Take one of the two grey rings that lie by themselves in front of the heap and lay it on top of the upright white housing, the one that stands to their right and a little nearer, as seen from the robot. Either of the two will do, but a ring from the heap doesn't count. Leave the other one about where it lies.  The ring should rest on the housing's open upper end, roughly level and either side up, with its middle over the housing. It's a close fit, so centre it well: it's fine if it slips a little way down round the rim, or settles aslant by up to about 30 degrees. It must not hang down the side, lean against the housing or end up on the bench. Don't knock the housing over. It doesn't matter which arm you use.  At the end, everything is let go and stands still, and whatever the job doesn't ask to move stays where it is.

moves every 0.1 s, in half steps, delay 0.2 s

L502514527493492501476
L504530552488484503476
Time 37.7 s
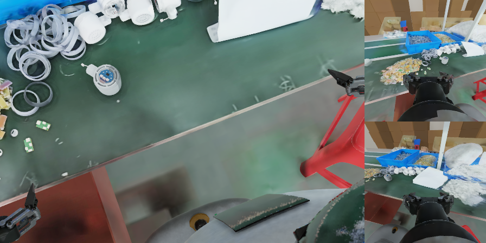C574 R581696340453561563581503558102e625653202 L424695282493558581600499509102e473644142

L514518558492488503481e426528525
L513520556490488502494e346472514
L509532556485486504500
L514538558483486504500e301480578
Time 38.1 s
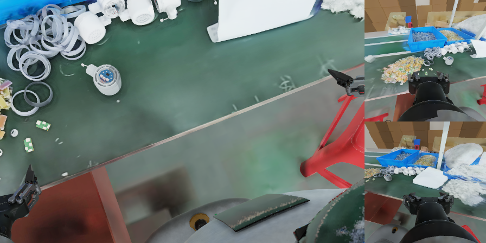C574 R581696340453561563581503558102e625653202 L423699291483563576598502520078e462650147

L511538561483484504500e330512612
L508538562482482506500
L506534561487484505500
L508532562487484505500e445558633
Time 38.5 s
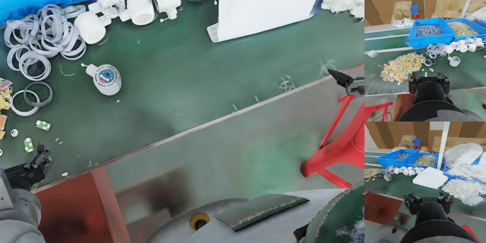C574 R581696340453561563581503558102e625653202 L424707302473571565594507532078e428648163

L504536563485482504500e462558640
L501530564487484505500
L504534563486484503500
L506536561486482503500e516552624
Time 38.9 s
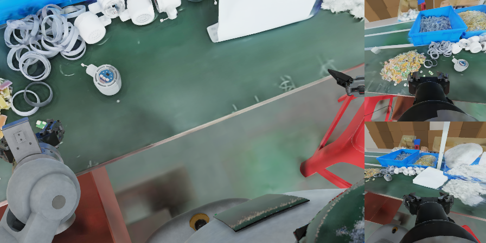C574 R581696340453561563581503558102e625653202 L425713314463576553589514543078e418661190

L498530560487482505500
L502524536492490503500
L495518526492490503500
L498518525490490502500e351310665
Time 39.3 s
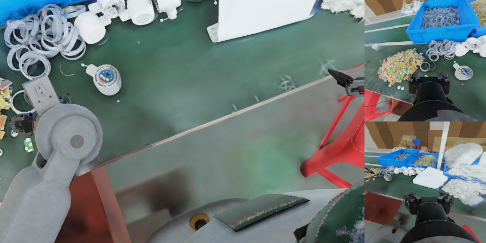C574 R581696340453561563581503558102e625653202 L426720325456579543584519551078e419668213

L483508530490490509500e392330660
L482512521490490509500e445380624
L471508516493490510500e480432576
L487508514496494505500
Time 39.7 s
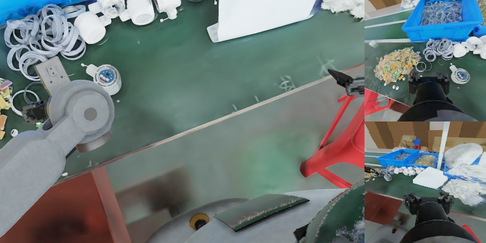C574 R581696340453561563581503558102e625653202 L429723330455581536581521554078e404649234

L500508511
L495504511497496501500
L498506510e502478536
L497502516497496501500
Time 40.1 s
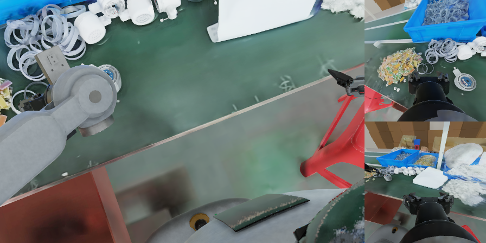C574 R581696340453561563581503558102e625653202 L426725332451581532578525557078e402641245

L498504510
L499502506
Le498488510
Le498488510
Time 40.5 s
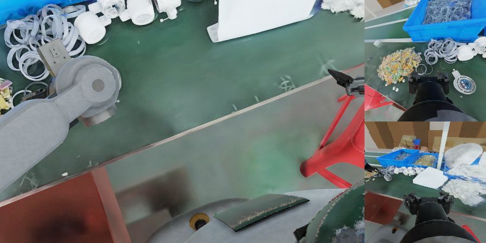C574 R581696340453561563581503558102e625653202 L426726334451582530577526558078e402638249

L497498503
hold
hold
hold
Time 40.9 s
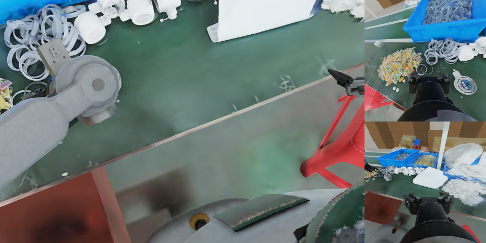C574 R581696340453561563581503558102e625653202 L426726334450582530577526558078e402637250

hold
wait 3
L491514505497500497500
L485526511496498494500
L477526512496498494500
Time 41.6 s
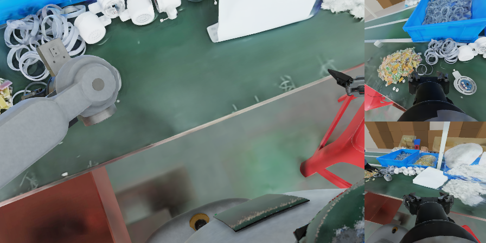C574 R581696340453561563581503558102e625653202 L426726334451582529578526558078e402637250

L483520510e497482512
L485516504e498480514
L487512505
L492514503
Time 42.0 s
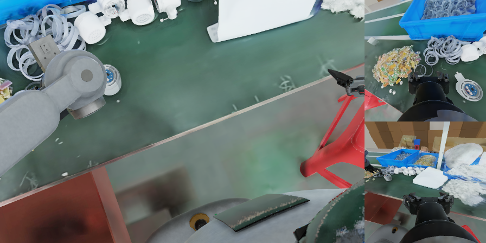C574 R581696340453561563581503558102e625653202 L423731336454584527578524558078e402635251

L494512504
L497512503e501488513
L497514501e500484515
L496510505
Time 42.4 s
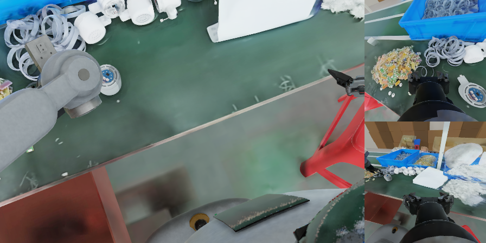C574 R581696340453561563581503558102e625653202 L421733337454584527578524558078e402634252

L498506504
hold
hold
hold
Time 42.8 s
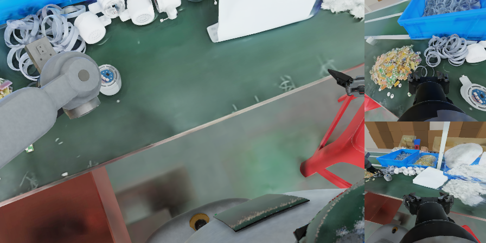C574 R581696340453561563581503558102e625653202 L420735337453584527578524558078e402632253

hold
hold
hold
L500500500498500499460
L500500500498500499460
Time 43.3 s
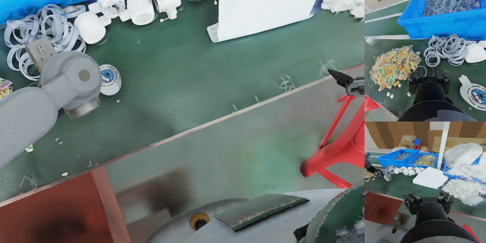C574 R581696340453561563581503558102e625653202 L421735338454584527578524558078e402632254

L500500500500500500460
L499498502500500500460
L500498500500500500460
L500500500500500500460
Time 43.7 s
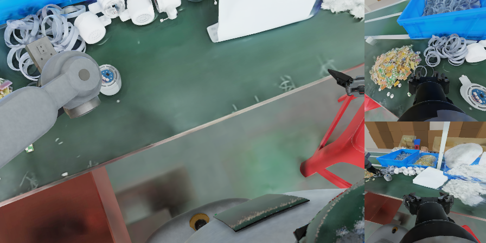C574 R581696340453561563581503558102e625653202 L421735338454584527578524558056e402632254

L509480489
L521460476
L539434486506500492490
L549418502512500483490
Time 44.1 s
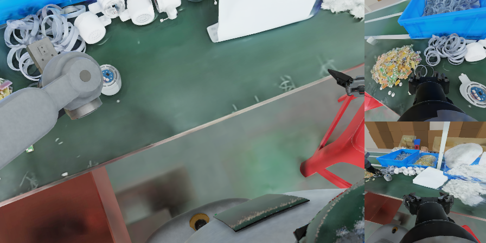C574 R581696340453561563581503558102e625653202 L422733336453584526578525558056e401632253

L555430515514500482490
L564452519513500484490e493478501
L567468516513500484490e499482508
L568482518512502488490
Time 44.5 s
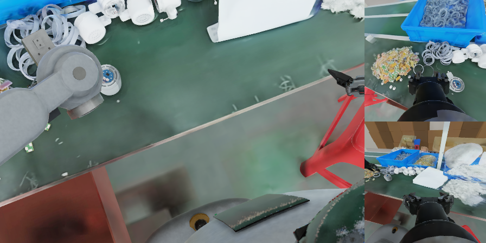C574 R581696340453561563581503558102e625653202 L432720336462587532579513560056e399628250

L572500515507502488490
L572506515507502490490
L546504509505500493490
L538504508e513494532
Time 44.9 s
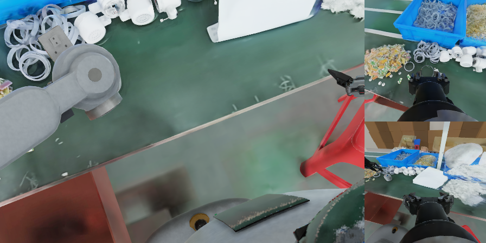C574 R581696340453561563581503558102e625653202 L446717340470587539580501560056e400627254

L535504509e516488539
L535502510
L523502508
L517502505
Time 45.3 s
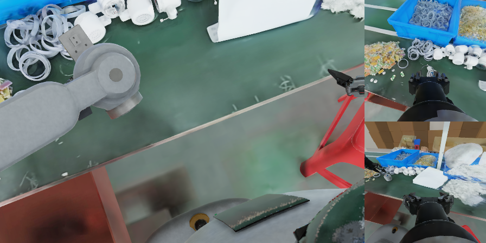C574 R581696340453561563581503558102e625653202 L454718342472587541580498560056e403627260

L515502504e510480528
L512502503e510472528
L508500506
L509502504
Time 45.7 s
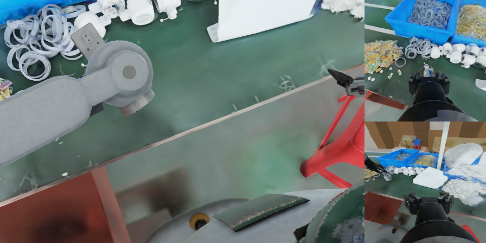C574 R581696340453561563581503558102e625653202 L459718343472587540580498560056e405626264

L512502503
L510502502e509474524
L504502500e506474518
L496498505
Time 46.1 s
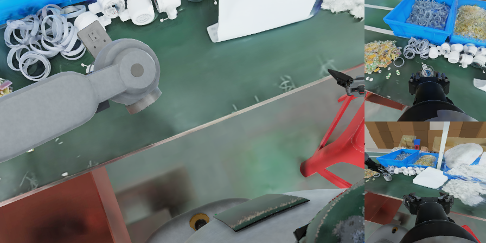C574 R581696340453561563581503558102e625653202 L461718344472587540580498560056e407624267

L496500500
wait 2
L497506501
L497512501
L496514498
L499514497e503482512
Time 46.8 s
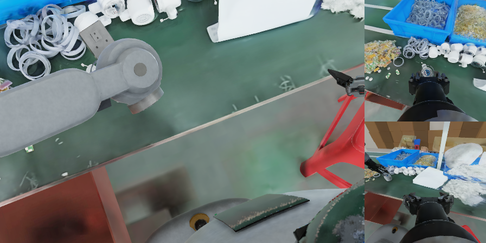C574 R581696340453561563581503558102e625653202 L461719344472587541580498560056e407621269

L501514498e506476516
L498508504
L500510500
L501506498
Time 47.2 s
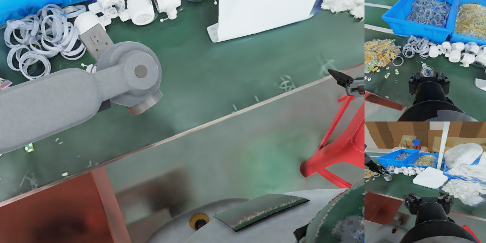C574 R581696340453561563581503558102e625653202 L461721344472587540580498560056e408619271

L503504499e504494506
L503504499e504492506
hold
hold
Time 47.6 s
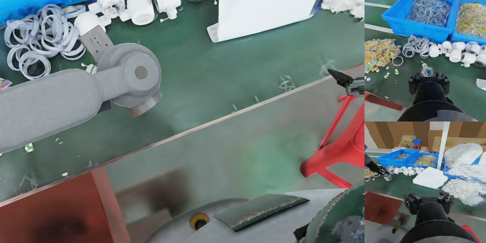C574 R581696340453561563581503558102e625653202 L461722344472587540580498560056e408618271

hold
hold
L501500498500500500521
L501500498500500500521
L501500498500500500519
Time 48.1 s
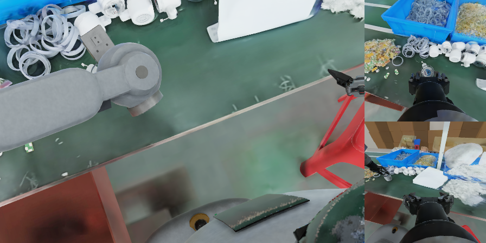C574 R581696340453561563581503558102e625653202 L461722344472587540580498560057e408618272

L500500500500500500507e504480511
L504480495e502468510
L504458495
L514440482
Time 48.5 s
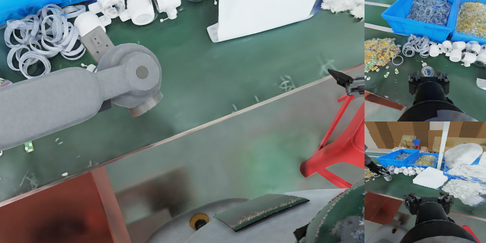C574 R581696340453561563581503558102e625653202 L461722343472587540580498560076e409616272

L518428473
L525428472
L525434472e502444505
L515462480e504456506
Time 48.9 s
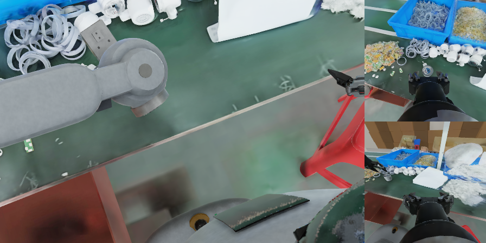C574 R581696340453561563581503558102e625653202 L463710340471587540580499560076e408610272

L506484496
L500502496
hold
hold
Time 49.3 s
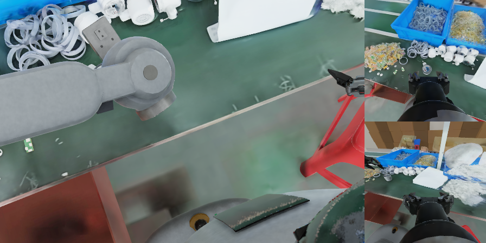C574 R581696340453561563581503558102e625653202 L466703337472587541580498560076e408604273

hold
hold
hold
hold
hold
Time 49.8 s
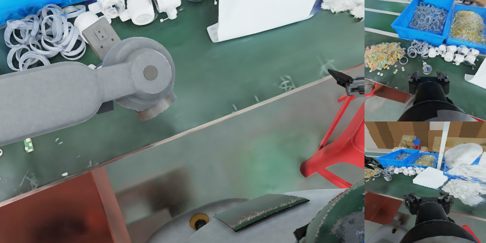C574 R581696340453561563581503558102e625653202 L466703337472587540580498560076e408603273

hold
hold
hold
hold
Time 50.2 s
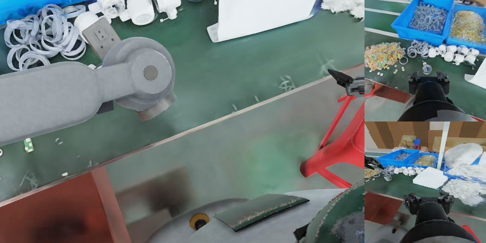C574 R581696340453561563581503558102e625653202 L466703337472587540580498560076e408603273

hold
hold
hold
hold
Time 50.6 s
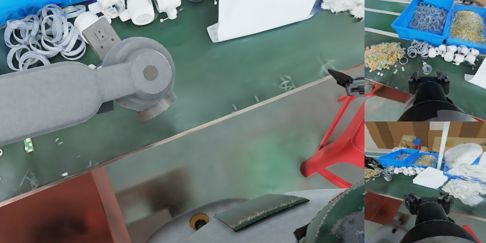C574 R581696340453561563581503558102e625653202 L466703337472587540580498560076e408603273

hold
hold
hold
hold
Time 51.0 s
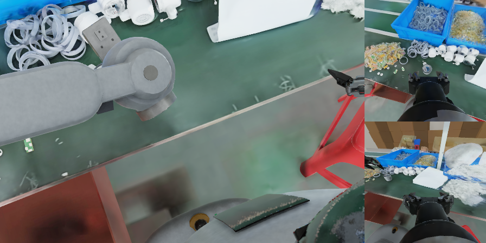C574 R581696340453561563581503558102e625653202 L466703337472587540580498560076e408603273

done
